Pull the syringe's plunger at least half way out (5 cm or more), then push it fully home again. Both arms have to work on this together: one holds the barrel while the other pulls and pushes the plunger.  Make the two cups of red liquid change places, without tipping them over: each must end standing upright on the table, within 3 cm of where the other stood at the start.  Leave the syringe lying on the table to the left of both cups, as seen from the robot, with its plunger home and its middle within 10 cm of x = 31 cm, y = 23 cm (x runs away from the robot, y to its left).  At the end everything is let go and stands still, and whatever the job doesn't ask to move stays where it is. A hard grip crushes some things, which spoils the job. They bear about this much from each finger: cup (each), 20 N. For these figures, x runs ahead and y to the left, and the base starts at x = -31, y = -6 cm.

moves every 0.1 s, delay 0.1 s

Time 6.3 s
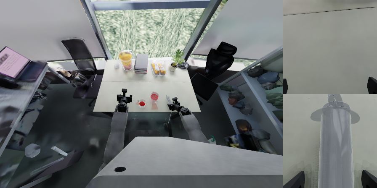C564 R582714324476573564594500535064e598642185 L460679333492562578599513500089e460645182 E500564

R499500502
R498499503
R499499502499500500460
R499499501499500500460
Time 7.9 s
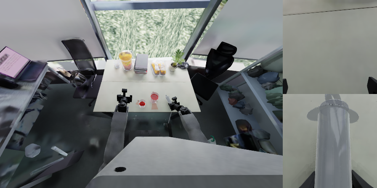C564 R581711324476574563594501535037e598642185 L460679333492562578599513500089e460645182 E500564

R496446500499498501490
R490441500498496502490
R475445502497491504490
R466452504495488504490 Le493500500
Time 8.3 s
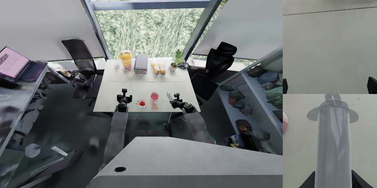C564 R578691324472575560592504538037e602640184 L460679333492562578599513500089e460645182 E500564

R452465507493485505490 L499500500e490500500
R442472510492482505490 L497500500500502500500
R434482512493479504490 L485501499501505501500
R432489513493478503490e535488572 L477502499501508502500
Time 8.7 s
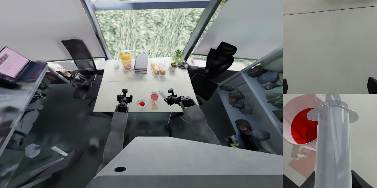C564 R556679324454578543581516557037e609640196 L461679333495562578599512497089e456645182 E500564

R429494513494476502490e539480585 L461504498502513504500
R423497512493473500490e529478596 L455506497503516504500
R412497514495469499490e511480604 L455508496503518504500e429483497
R428497512496475499490e507483588 L461509496502515504500e441483498
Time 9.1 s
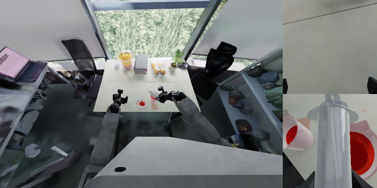C564 R534678327444578526565522573037e615637217 L448680333509559580596515478089e436642181 E500564

R413497511497471499490e493482597 L461508497503516505500e442481501
R431498510498476499490e494483580 L470506498502513504500
R420497512500472498490e482482588 L470508498502514504460
R437496512501478499490e484484572 L480505499502511502460
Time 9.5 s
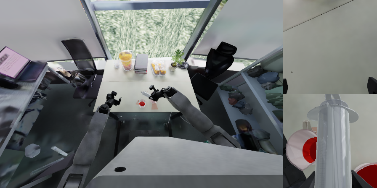C564 R519678327440579514551524582037e615635232 L438682332521557580590521461082e419636181 E500564

R423495513503474499490e471483579 L473508498502514503468
R439495511503480499490e475486562 L481506499501510502489
R427494513506476500490e464485566 L475509500502514504500
R416493515508473502490e451484568 L475511500504521504500
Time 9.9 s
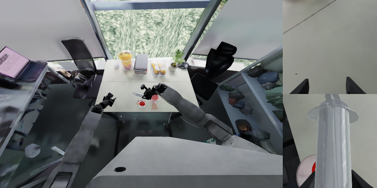C564 R501679329439579502533523592037e609632250 L430685331534556576580525445041e406631184 E500564

R409495516511472504490e442485564 L472514501504524505500
R404495515513471505490e433485559 L472513504504523506500
R412506512513474506490e433489545 L482511507505523505500
R423516510512478507490e436492532 L490512506505524505500
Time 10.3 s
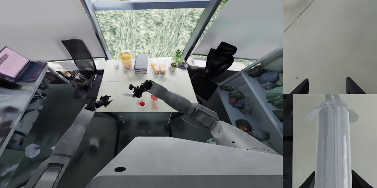C564 R475680332437577493504512599037e593628267 L423692330556555563555532423041e396625193 E500564

R443534507509484506490e443498517 L495513507505521504500
R460548502506489504490e449502505 L498511508505519504500
R479549498502495502490 L501508509504516503500
R490543498500498501490 L502506508504513502500
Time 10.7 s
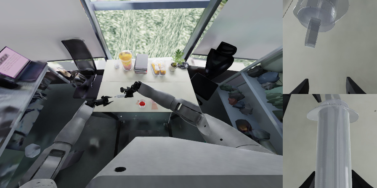C564 R454695334433573488482500598037e572627273 L424699329571556543523539411041e393624206 E500564

R497532500 L502503508503509501500
R499522500 L502502506502506501500
R498510499 L502500504501503500500
R496503498 L501499502
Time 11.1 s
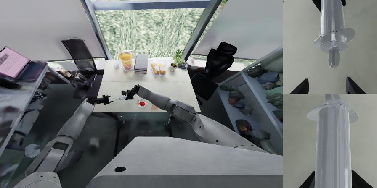C564 R455706335434574488482500598037e566628272 L424701331574557537513542410041e393625212 E500564

R497500498
hold
hold
hold
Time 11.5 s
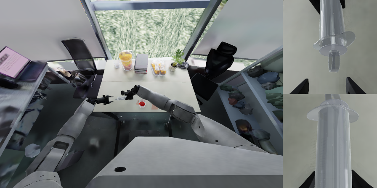C564 R454706335433574488482500598037e565628272 L425701331574556537512542410041e393625213 E500564

hold
hold
L502501501
L505501501
L510502501
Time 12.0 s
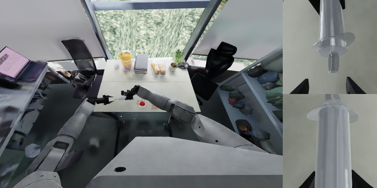C564 R454705335433573488482500598037e565628272 L425701331574556537513542410041e393625213 E500564

L516504501
L518505501
L517503501
L510501502
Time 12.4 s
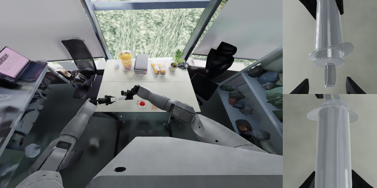C564 R454706335433573488482500598037e565628272 L430703331574556537513542410041e395626213 E500564

L506500502
L503500501
L502500501
L502500500501500500460
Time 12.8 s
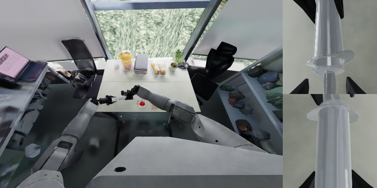C564 R454706335433573488482500598037e565628272 L431703331574556537513542410041e396627213 E500564

L502500500501500500460
L502500500500500500474
L502499501500500500488
L501499501500499500488
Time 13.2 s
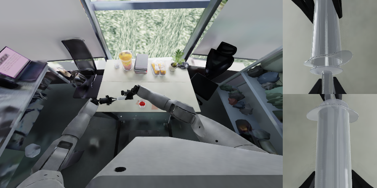C564 R454705335433573489483499598037e565628272 L432703331574556537512543411012e396627213 E500564

L501499500500500500489
L499499500
L496499500
L489499498
L482499497
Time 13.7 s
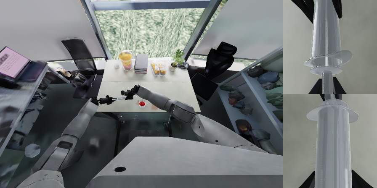C564 R454705335433573488483500598037e565628272 L432703331574556537512543410012e396627213 E500564

L476499495
L468499495
L465500496
R502501500 L466500496
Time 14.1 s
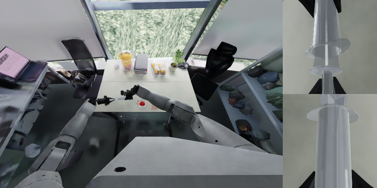C564 R453705335433573488483500598037e565628272 L424703330575554537512543411012e394625213 E500564

R502501500 L471500496
R502501500 L474500496
L480501497
L485500498
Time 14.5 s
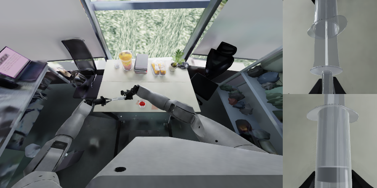C564 R453705335433573488482500598037e565628272 L417703329575554537512544411012e392624213 E500564

L490501499
L491501499
L491501499
L491501499
L491501499
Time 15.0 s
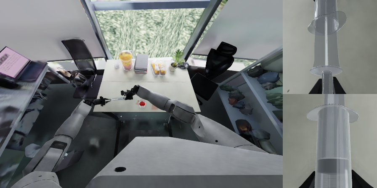C564 R453705335433573488482500598037e565628272 L417703328575554537512544411012e392623213 E500564

L493500499
L495501499
L497500500
L498500501
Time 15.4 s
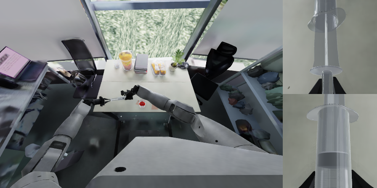C564 R453705335433573488482500598037e565628272 L415703328575555537512543411012e391623213 E500564

L498500501
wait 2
L503500501
L506501502
L516500504
L525501505
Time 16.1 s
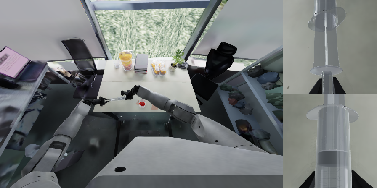C564 R454706335433573488482499598037e565628272 L416703328574557536511543410012e391623213 E500564

R498498500 L532501505
R496497499 L537500506
R494496498 L537498506502500497490
R494497498 L535498506502500497490
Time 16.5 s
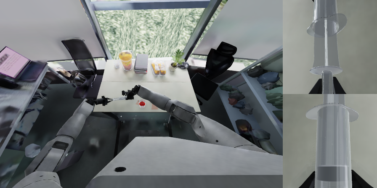C564 R456707335434574489483500598037e566628272 L422704330573558536511542410012e393625213 E500564

R495497498 L531498505502500497490
R496497499 L528497505
R497497499 L524497504
R497497499 L521497504
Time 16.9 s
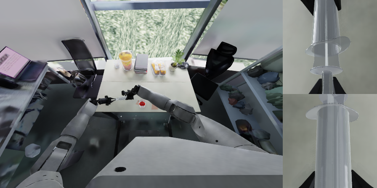C564 R455707335434574489483500598037e565628272 L429704331573558537512542410012e395627213 E500564

R497497499 L517497503
R498497500 L515497503
R498498500 L513497503
R498498500 L513497502
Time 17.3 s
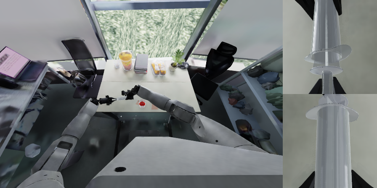C564 R455706335434574489483500599037e565628272 L431704331573557537512542410012e396627213 E500564

L513497502
L513498501
L510498501
L507498501
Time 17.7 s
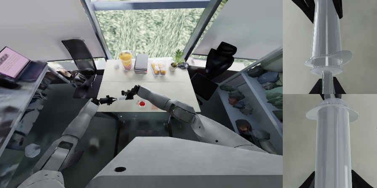C564 R455706335434574489483499599037e565628272 L432704332573557538513543410012e397627213 E500564

L507498500
L507498501
L507498501500501499533
L507498500500501499533
L507497499501502499526
R503503502 L506498496501502499506
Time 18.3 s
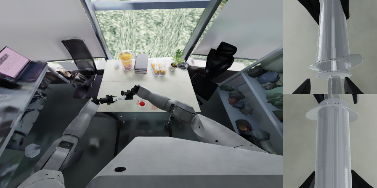C564 R454705334433573487481500598037e565628272 L433703333573557539515543411043e397627213 E500564

R503506502 L502496497
R503510502 L498493497
R503517503 L488486496
R503522503 L479480496
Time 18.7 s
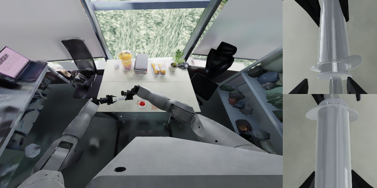C564 R453706334432572487481500598037e564628272 L433702332573556538514543411043e396627213 E500564

R504523501 L474480496
R506521499 L468484496
R508516501 L474490496
R509512502 L482494497
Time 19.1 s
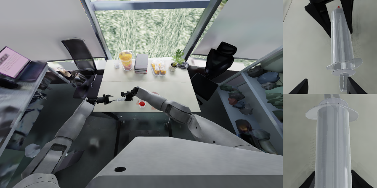C564 R452713334432572488482500598037e559628271 L425695331575555538514543411043e391623210 E500564

R509509502 L489497499
R508507502 L493499499
R508506502 L494500499
R509506503 L494500499
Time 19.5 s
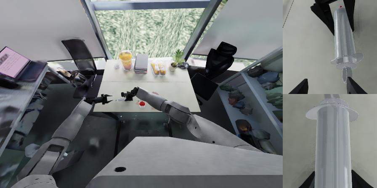C564 R452713334431572488482500598037e558628271 L424694330575555538514543411043e390622210 E500564

R509506503 L494500500
R509506502 L494500500
R507505501 L494500500
R505503501 L496501500
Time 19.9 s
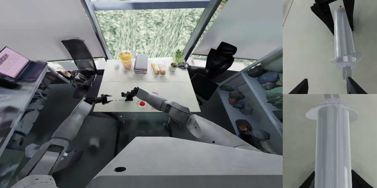C564 R452714334432572488482499598037e558628271 L424694330575555538514543411043e390622210 E500564

R503502501 L498501500
R502501501
hold
hold
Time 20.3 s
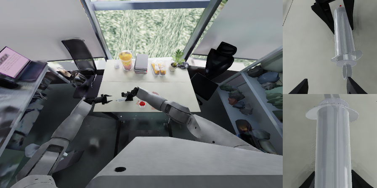C564 R453714334432573488482499598037e558628271 L423694330574555538513543411043e389622210 E500564

hold
R501500500500500500524
R501500500500500500524
R501500500500500500517
R500499500
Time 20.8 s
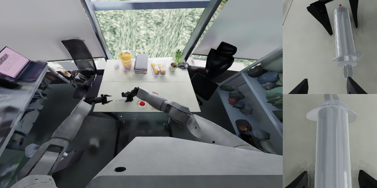C564 R453714334432573488482499598058e559628271 L423694330574555538514543411043e389622210 E500564

R500492500
R500486500
R500470500
R501457501
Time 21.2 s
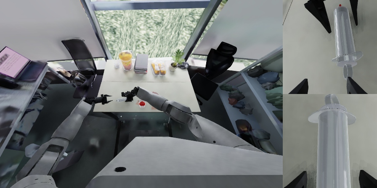C564 R453711334433573488482500598059e562628271 L423694330574555538514543411043e389622210 E500564

R509444503 L503498499499501500540
R518437506500501501500 L506497499498501501540
R536442508499505501500 L514492499497502501532
R548451508499508500500 L523488498496503501513
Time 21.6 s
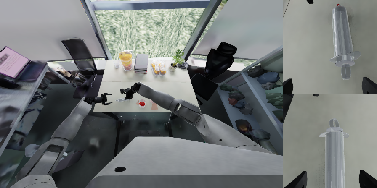C564 R457689334432573488483500599059e576627273 L424694330574557536512541410081e389622210 E500564

R560468505498512499500 L534486496494505501505
R546487501498509499500 L524490498497504500500
R549493499497510499500 L527487500497504500500
R532494498498507499500 L517492500497502501500
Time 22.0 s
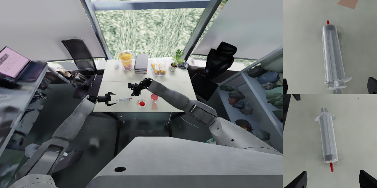C564 R476677338432573496497502600059e595626269 L434691327575561527506534406089e389621211 E500564

R543492499498512498500 L533487500495504501500
R563496507498520496500e538505466 L547487496492505502500
R573500502496522494481e541506458 L560486495492507502500
R575513498495523491481 L564487496492507501500
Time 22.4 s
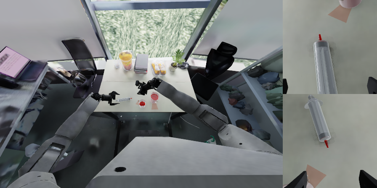C564 R500672342437577512523504597050e609627258 L450688325574566515499523403089e391623215 E500564

R566514494494522490491 L565491497492507501500
R558511495494521490500 L565493498492507501500
R550511498494521489500 L561495498493506501500
R547511500494520487500 L557496499494505500500
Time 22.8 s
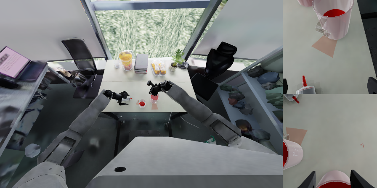C564 R522678341452585521550506587039e619627248 L472687322572569500490510401089e398628221 E500564

R551509505493520485500e554428551 L546497500495504500500
R564505516494525481500e548425554 L538499500496503500500
R565507514493525481500e540430550 L525500501497502501500
R563511509491524481500e531438544 L516501501
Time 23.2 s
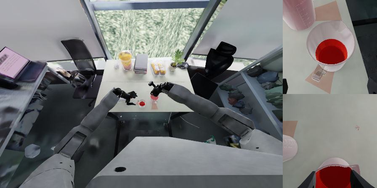C564 R529680342463590524562505578039e629615257 L490687320571569490484502401089e407632228 E500564

R555511506492520483500e524447536 L508500502
R547507506493516486500e518456530 L503500501
R536502508496512490500e512468521
R523496510499507494500e508479513
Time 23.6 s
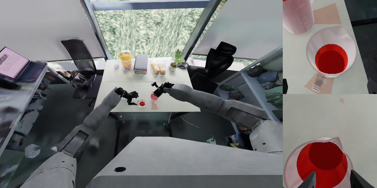C564 R538685340477595520573503568039e634605265 L491687321571569489483502401089e409633229 E500564

R508493510
R499497504
R498500498
R498501498
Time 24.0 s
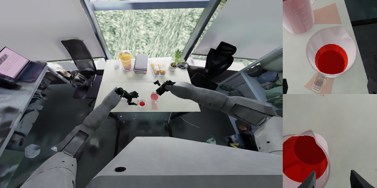C564 R544683343482596522576500565039e636600268 L492687321571569489483502401089e409633229 E500564

R498501499
R498500499
hold
R498500498
R497500497
R496502497e500489510
R494503497e500486513
R495504503
R496504511
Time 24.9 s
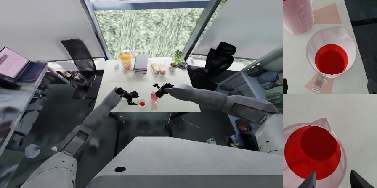C564 R542688339482597519576502565039e635598270 L492687321571570489483502401089e409633229 E500564

R498514506e493496511
R500521501e493496510
R499516503
R498507509
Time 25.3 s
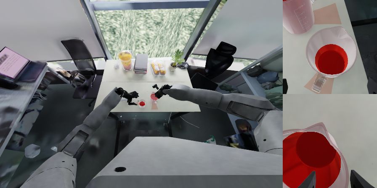C564 R542695340482596520576500565039e633598273 L492687321571570489483502401089e409633229 E500564

R498506505
R499504503
R499502501
hold
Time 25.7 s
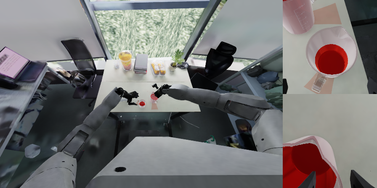C564 R541696342482596521576500565039e632598274 L492687321571570489483502401089e409633229 E500564

R500500500500500499467
R500500501500500499467
R499500501500500500482
hold
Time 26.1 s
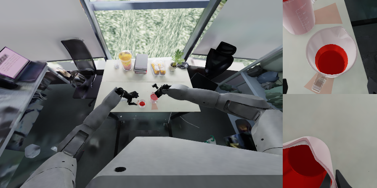C564 R541696343483596522576499565006e631598274 L492687321571570489483502401089e409633229 E500564

hold
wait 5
R500497499
R500494499
R500487501
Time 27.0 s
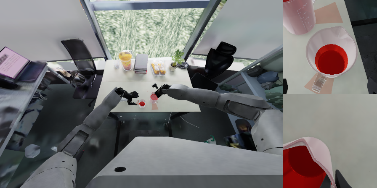C564 R541696342483596522576499565006e631598274 L492687321571570489483502401089e409633229 E500564

R499480504
R495478512
R492476524503501500500
R486479533504501500500e487490521 L501502499
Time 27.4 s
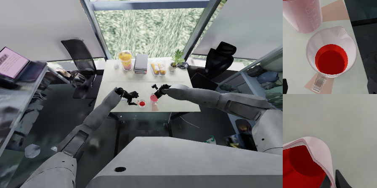C564 R540694340483597517576502565006e631598275 L492687321571570489483502401089e409633229 E500564

R478484536504501501500e479491525 L502504499
R470486541503500501500 L505511497500501502500
R466487545503500501500 L507516496500501503500
R463488546503500501500 L513517495500501503500
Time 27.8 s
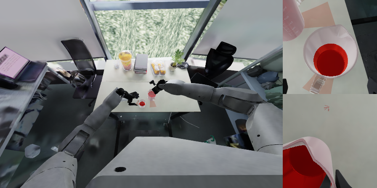C564 R532692353484597519577500564006e621597283 L493691320569571489482501402089e410634229 E500564

R462488547503499501500 L517517496500500504500
R463488548503499501500 L519514496500500504500
R464487548503500500500 L520509497500500503500
R469487542503500500500 L516506498
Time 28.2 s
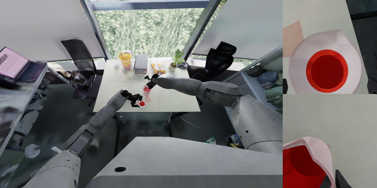C564 R519692368484597519577501564006e605597292 L500697317565575488482500402089e414636230 E500564

R472488535 L513504499501500502500
R481490525 L508503499
R489490519 L506501499
R494490513 L503500501
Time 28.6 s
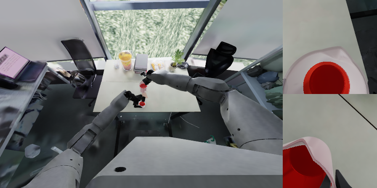C564 R511691375483597519576500565006e594597297 L504699317564576489482501402089e417637230 E500564

R499491510
R502491510
R501490509
R500490509 L499500500500500500482
